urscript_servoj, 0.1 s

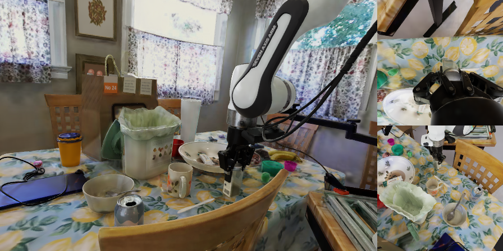R joints 4 12 -31 -152 16 162 4, 362 -210 105, 0 0 -100, 71 71 0, 45. Camera 414 460 408, 15 -96 -22, -98 -18 8
servoj([0.0751, 0.2127, -0.5387, -2.6520, 0.2751, 2.8221, 0.0641])
rq_move(126)

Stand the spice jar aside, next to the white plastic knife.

servoj([0.0890, 0.1913, -0.5547, -2.6634, 0.2563, 2.8118, 0.0905])
rq_move(244)
